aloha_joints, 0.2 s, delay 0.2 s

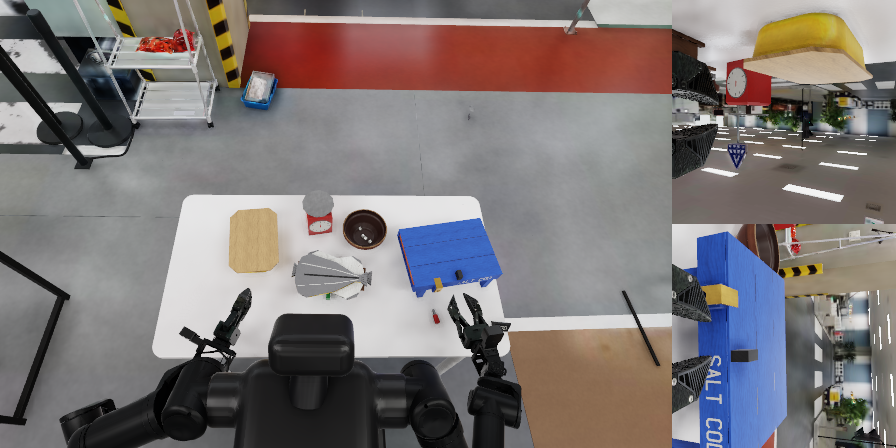R joints 45 -23 -30 -109 -33 -6 27, 348 -455 141, 96 15 -24, 16 -99 0, 33. L joints 34 62 -30 -121 129 -25 -38, 355 218 145, 93 -37 0, 0 0 100, 20. Camera -88 -32 1374, 49 -2 -87, 0 -100 2
[0.590, 1.078, -0.517, -2.120, 2.250, -0.441, -0.656, 0.21, 0.777, -0.397, -0.529, -1.898, -0.577, -0.105, 0.476, 0.35]

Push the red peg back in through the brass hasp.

[0.590, 1.078, -0.517, -2.120, 2.250, -0.441, -0.656, 0.22, 0.862, -0.433, -0.512, -2.027, -0.547, 0.084, 0.371, 0.36]
